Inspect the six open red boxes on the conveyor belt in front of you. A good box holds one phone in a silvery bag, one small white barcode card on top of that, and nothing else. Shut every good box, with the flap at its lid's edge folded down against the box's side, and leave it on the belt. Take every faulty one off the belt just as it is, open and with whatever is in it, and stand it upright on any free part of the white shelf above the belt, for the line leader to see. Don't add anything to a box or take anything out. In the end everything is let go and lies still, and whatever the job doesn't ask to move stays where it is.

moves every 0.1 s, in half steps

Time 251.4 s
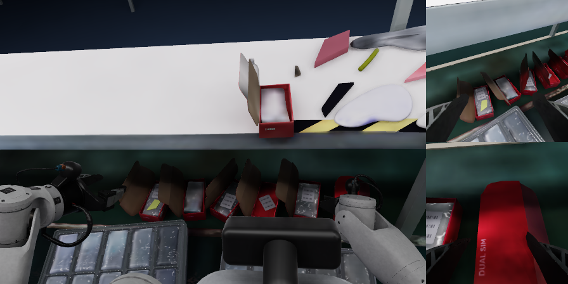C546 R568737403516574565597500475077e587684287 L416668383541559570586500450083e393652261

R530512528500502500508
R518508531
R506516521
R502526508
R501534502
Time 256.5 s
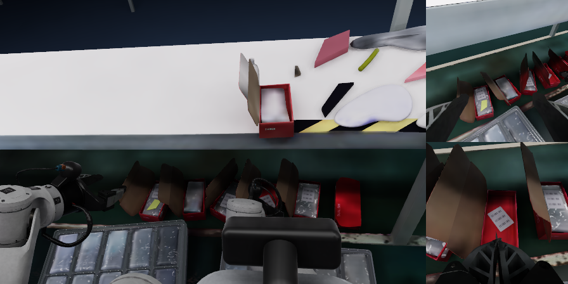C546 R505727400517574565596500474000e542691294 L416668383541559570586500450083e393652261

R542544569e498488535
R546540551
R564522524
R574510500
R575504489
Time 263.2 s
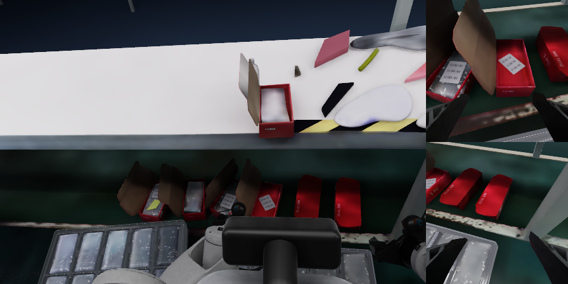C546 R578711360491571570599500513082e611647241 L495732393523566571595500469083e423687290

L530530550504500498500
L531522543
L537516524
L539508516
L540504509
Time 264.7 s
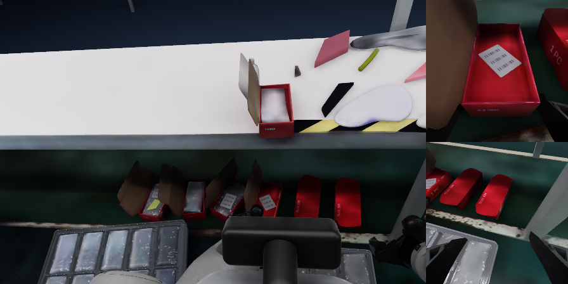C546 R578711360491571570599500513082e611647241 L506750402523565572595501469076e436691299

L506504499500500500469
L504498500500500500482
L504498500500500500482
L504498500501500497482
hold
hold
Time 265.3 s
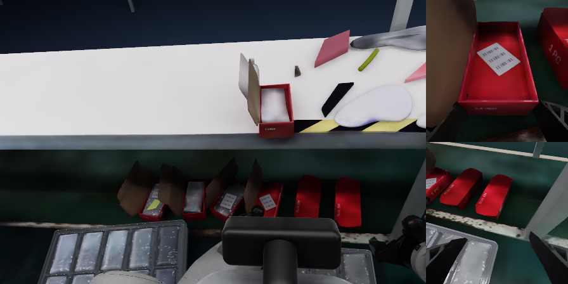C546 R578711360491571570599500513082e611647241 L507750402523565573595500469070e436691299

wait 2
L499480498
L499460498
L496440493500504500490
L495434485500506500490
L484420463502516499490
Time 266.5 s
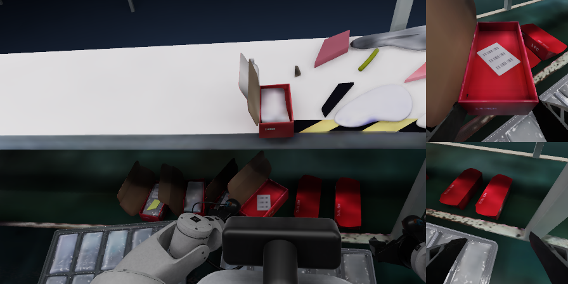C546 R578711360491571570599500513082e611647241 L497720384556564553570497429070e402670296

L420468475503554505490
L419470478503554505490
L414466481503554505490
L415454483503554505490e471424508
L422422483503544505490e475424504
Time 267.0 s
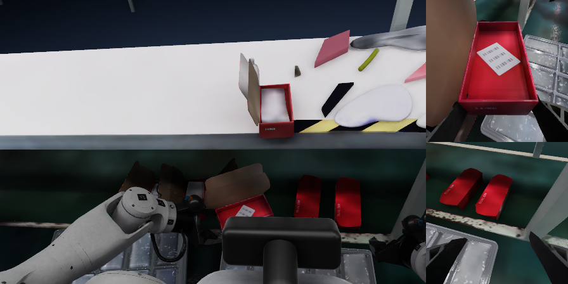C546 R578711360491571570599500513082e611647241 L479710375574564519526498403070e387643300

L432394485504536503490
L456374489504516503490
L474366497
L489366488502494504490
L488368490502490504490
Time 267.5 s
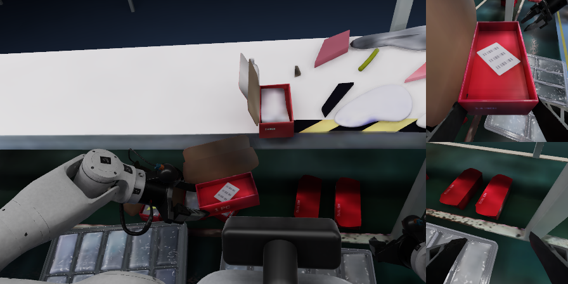C546 R578711360491571570599500513082e611647241 L472677372576563513519498402070e384614297

L487368491503490505490
L488364495503490505490e531386446
L490362494502488504490e531412442
L491362496504488503490
L498378535505474502490
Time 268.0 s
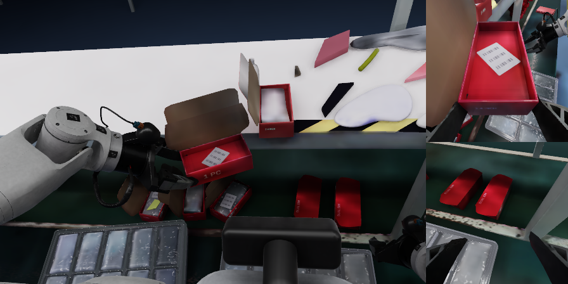C546 R578711360491571570599500513082e611647241 L470644371573565522531498405070e390589286

L501396578505460502490
L505448612503454501490
L510492630501450502490
L512520629496450500490
L512524622496454502490e538468588
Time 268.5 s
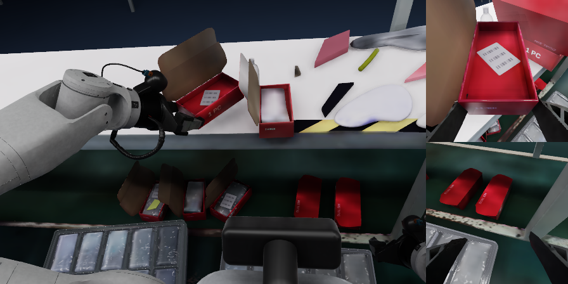C546 R578711360491571570599500513082e611647241 L472634401555564553569500428070e395583297

L510534594496464502490e536476576
L511542566498476501490
L503548537498486501490
L501548515498494501490
L500530504
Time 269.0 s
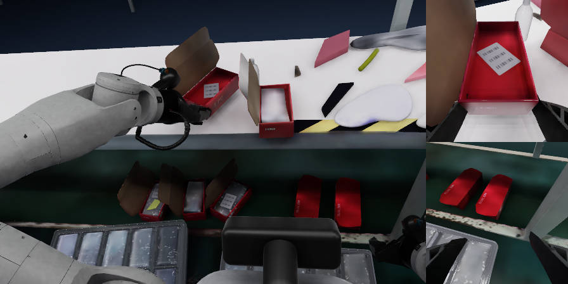C546 R578711360491571570599500513082e611647241 L473643414546564561580500440070e401580308

L502514499
hold
hold
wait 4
L500504500
L500508500
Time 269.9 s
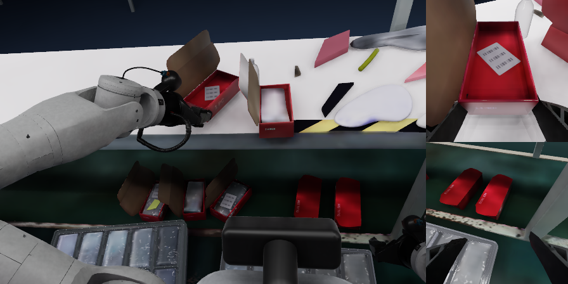C546 R578711360491571570599500513082e611647241 L473644414546564561580500440070e401580309

L500510500
L499508498
L497508499
L498510501
L498512501
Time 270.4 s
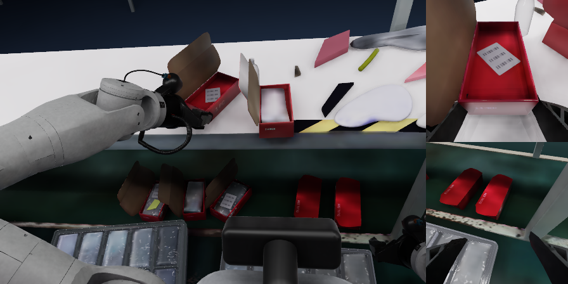C546 R578711360491571570599500513082e611647241 L473645414546564561580500440070e401581310

L500500500
L500500500
hold
hold
hold
hold
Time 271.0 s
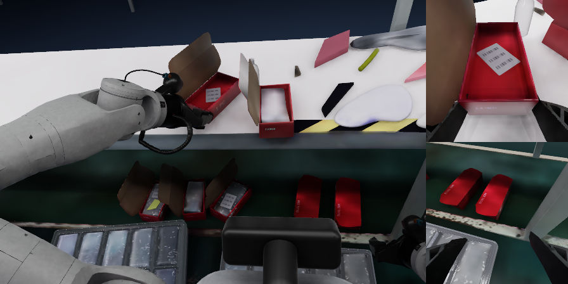C546 R578711360491571570599500513082e611647241 L473645414546564561580500440070e401581310

L498502501500500500514
L498502501500500500513
L498500501502500499510
hold
hold
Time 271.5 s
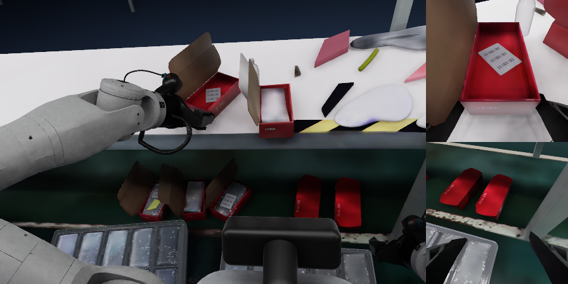C546 R578711360491571570599500513082e611647241 L473645414546564561580500440081e400581309

hold
hold
L491488487
L482474473
L471456456
L466444446
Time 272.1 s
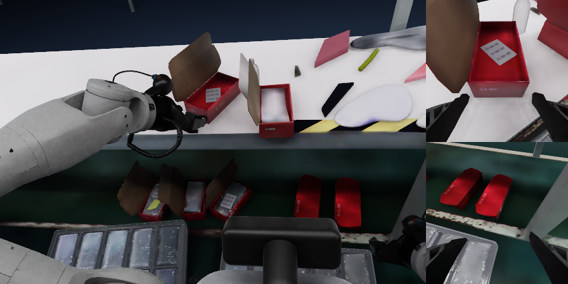C546 R578711360491571570599500513082e611647241 L468641407545565561580500440081e396584301

L470450423510506493500
L475460403516510487500e436598387
L482502399516514483460e470562374
L475534403520514486460e507506364
L467586431512506492460e513490410
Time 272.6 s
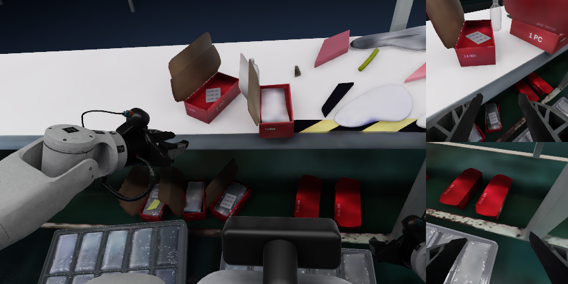C546 R578711360491571570599500513082e611647241 L462643387556554563574501433042e388595278

L462618465503500496460e505498475
L472634489497500499464
L477638498496500500481
L478638509492498502500
L478638518490498503500
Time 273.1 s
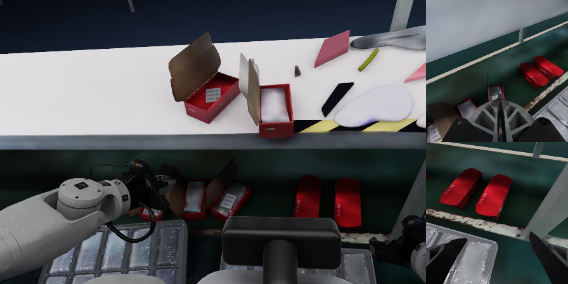C546 R578711360491571570599500513082e611647241 L455675386556554563574502433000e386601283

L481634530489498505500
L483632538486496507500
L487626549483496511500
L489620557483496511500
L493606562485496510500
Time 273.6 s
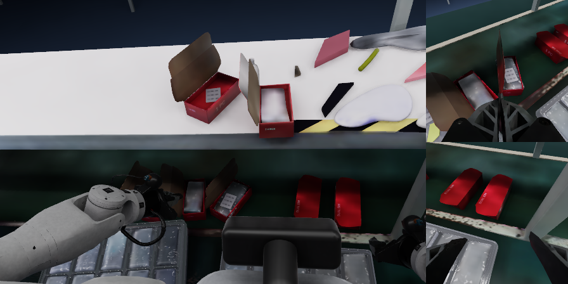C546 R578711360491571570599500513082e611647241 L450707397548568556576501435000e383625298

L494602559485496510500
L498572548490498507500
L500550536493498504500e522568522
L498524519e513540507
L499512503
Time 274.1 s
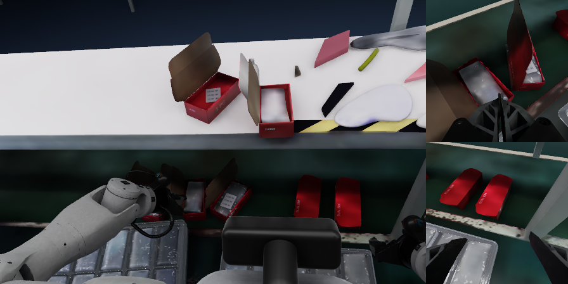C546 R578711360491571570599500513082e611647241 L449721406544574552577500436000e388642306

L496506497
hold
hold
hold
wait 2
L511510512
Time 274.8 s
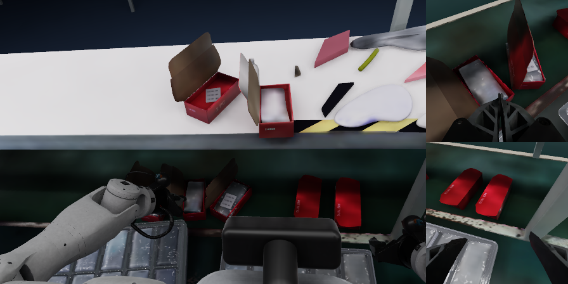C546 R578711360491571570599500513082e611647241 L449722406543574552577500436000e389644307

L524522526499498503500
L546536546500496500500
L559544560502496499500
L570542545
L575530529499498498500
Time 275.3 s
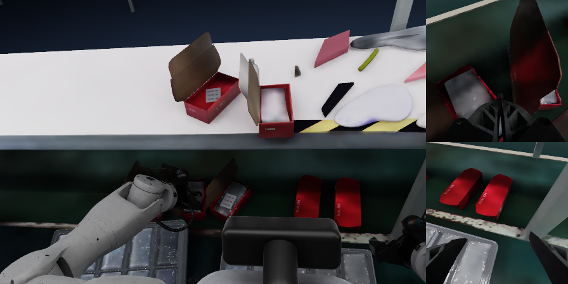C546 R578711360491571570599500513082e611647241 L461732416541575552579501438000e398657315

L572520504499498498540
L569512490502500499540
L566512484500502500540e527536500
L562514489499502498540e530536502
L558514500501500497538
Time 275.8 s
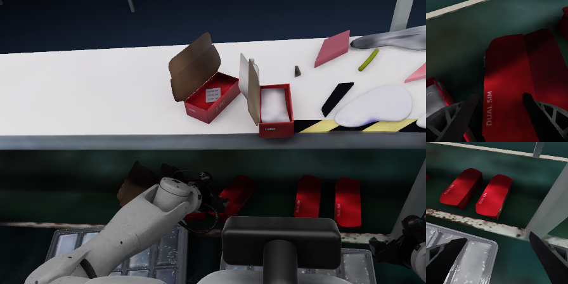C546 R578711360491571570599500513082e611647241 L476736415540575553579501439066e405665318

L549516504500500500523
L537512515500500500508
L526506525
L514514520
L509524509
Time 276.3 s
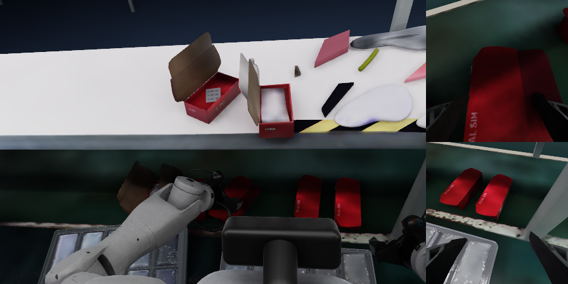C546 R578711360491571570599500513082e611647241 L483740418540575553579501439081e412669321

L504532503
L503532501
L501532502
L501532502
L501520502500500500480
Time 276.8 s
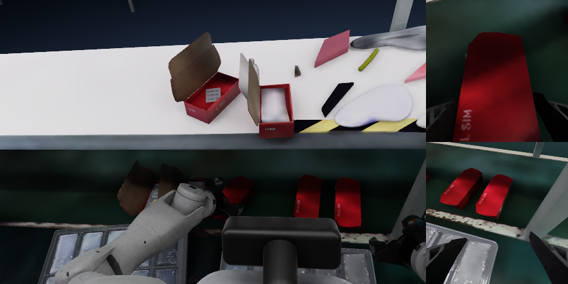C546 R578711360491571570599500513082e611647241 L483748419540575553579501439077e415671322

L503504501500500500480
L503498501500500500489
L503498501500500500492
L503498501499500498492
L503498501501500497492
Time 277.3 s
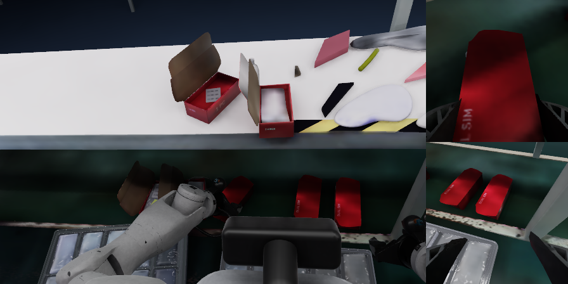C546 R578711360491571570599500513082e611647241 L483749419540575553579500439071e416672321

L505496502502476499490
L505492502500454500490
L519492493500448496490
L517496494500444496490e574566456
L518502491500444496490e592564460
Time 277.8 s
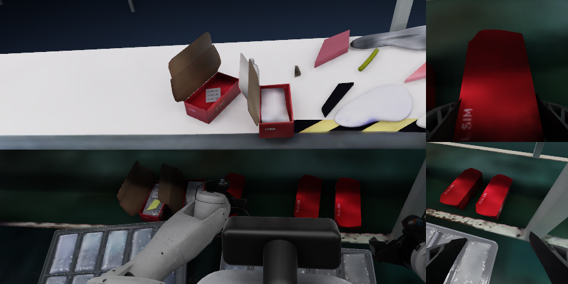C546 R578711360491571570599500513082e611647241 L482748420513575565598503478071e426682315

L522504491500444496490
L517504494500470496490
L514502497500494496490
L495500503
L496498504
L496498504
L496498504
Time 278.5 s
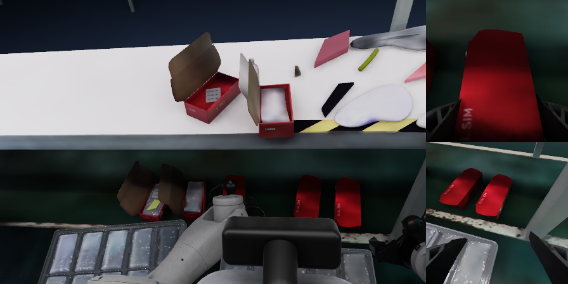C546 R578711360491571570599500513082e611647241 L485748419502575567600500496071e436687312

L497498504
L496498502
hold
hold
hold
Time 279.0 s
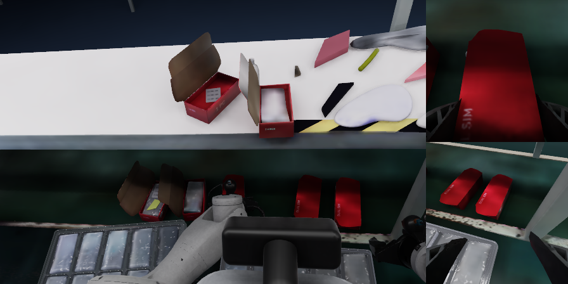C546 R578711360491571570599500513082e611647241 L484748419502574567600501497071e436687312

hold
L502498499500500500514
L502498499500500500512
L500500500500500500508
hold
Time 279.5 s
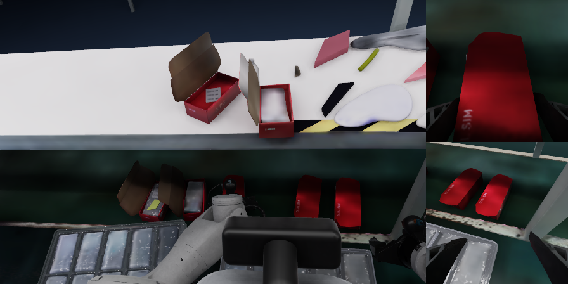C546 R578711360491571570599500513082e611647241 L484748419502574567600500497081e436687311

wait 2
L500482491
L500460482
L490440471
L479434463502498499500
L439444450504496500500
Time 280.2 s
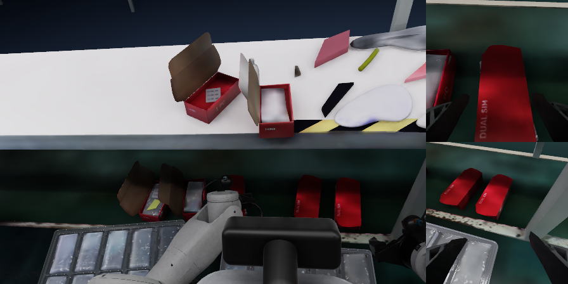C546 R578711360491571570599500513082e611647241 L481735413501573568600500498081e430687305

L407458437506496499500
L381468428505496502500
L381468426505496502500
L386468430505496502500
L393472431505498502500e422438407
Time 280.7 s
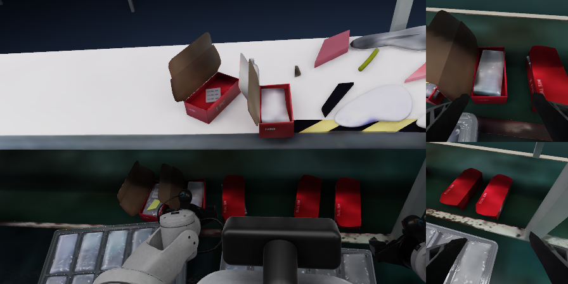C546 R578711360491571570599500513082e611647241 L453724398499568573600500502081e409678287

L416480446504498503500e444446425
L439490455501498502500
L474496475
L492502488
L503502496
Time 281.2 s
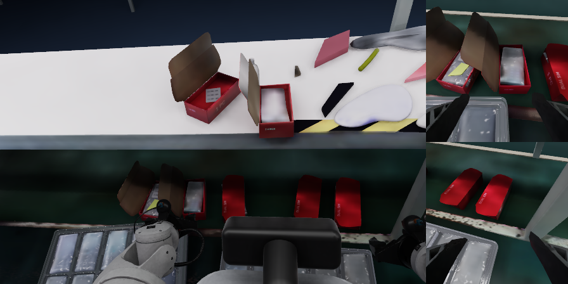C546 R578711360491571570599500513082e611647241 L443722391497567574600501503081e401671277

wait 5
L500512513
L499522530
L497538547500502500500
L498544557
L496546558
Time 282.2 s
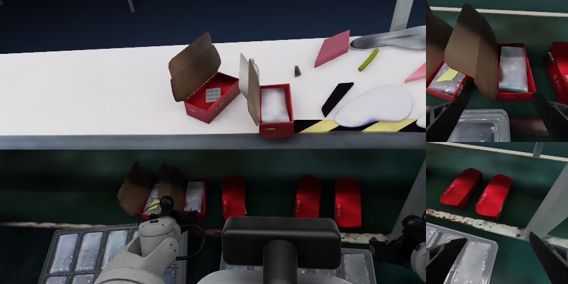C546 R578711360491571570599500513082e611647241 L443730400499567574600500501081e404674283

L498542557
L499536547
L498530541
L506522530
L511516521
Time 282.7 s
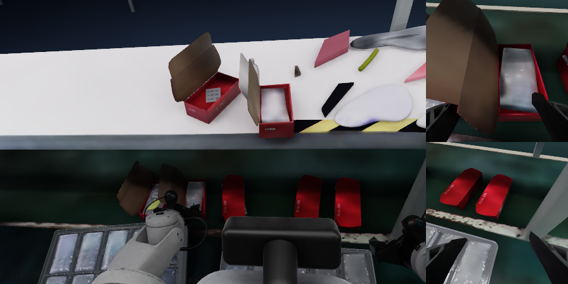C546 R578711360491571570599500513082e611647241 L443737410499567574600500501081e408678291

L510508511502500499460
L502504504500500500460
L498504501498500501460
L498504501500500500460
L500504500500500500464
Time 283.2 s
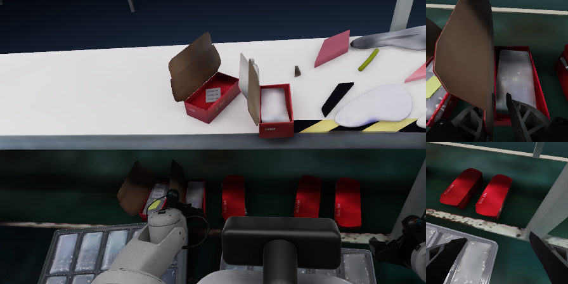C546 R578711360491571570599500513082e611647241 L444738411499566575600500501011e409679292

L499504498498500501481
L501504497
L501504497
L501504497
L500502513
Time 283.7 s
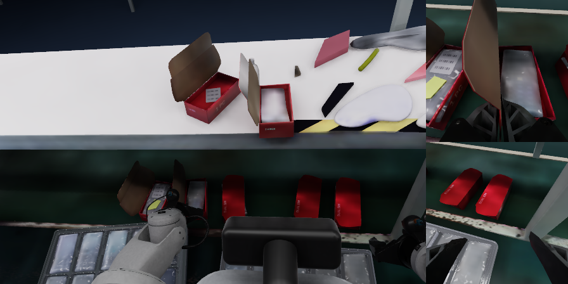C546 R578711360491571570599500513082e611647241 L444738412499567574600500501002e410679293

L500500531
L500498549
L499498556
L499496561e531512543
L498496562e532510545
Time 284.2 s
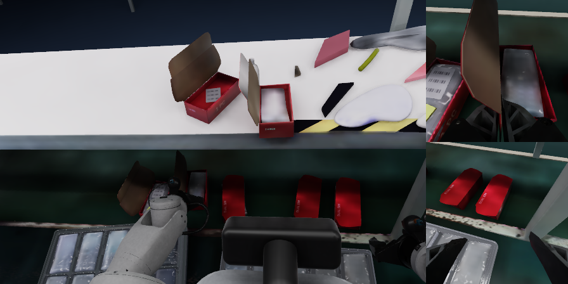C546 R578711360491571570599500513082e611647241 L444738423500568574600500500002e414680302

L499494556
L497494551
L498494532
L500494513
L501494506503500501540
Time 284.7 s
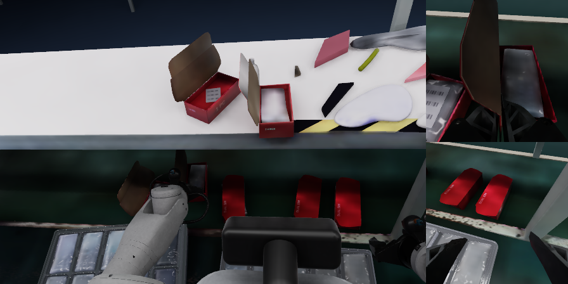C546 R578711360491571570599500513082e611647241 L444738430499568574600500501007e418681308

L503494505503500501540
L506494504503500501540
L511494504504500500540
L525496501504500500537
L537496497504500500521
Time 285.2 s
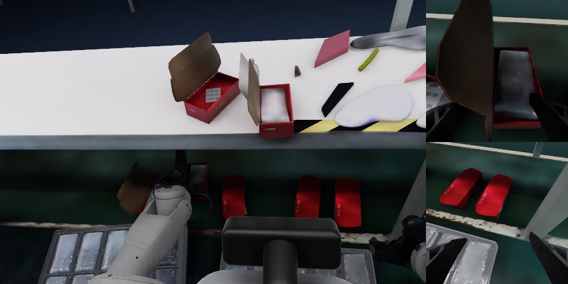C546 R578711360491571570599500513082e611647241 L447738431499566575600501501078e419681308

L540496495506500499507
L536496495
L521498498
L510496502
L501494502
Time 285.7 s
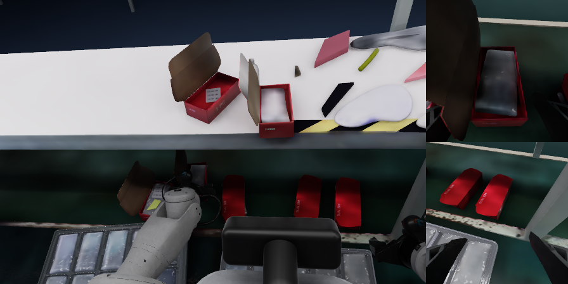C546 R578711360491571570599500513082e611647241 L453738430499565576600500501081e422683307

L499494503
L501494502
hold
hold
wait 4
L504510494
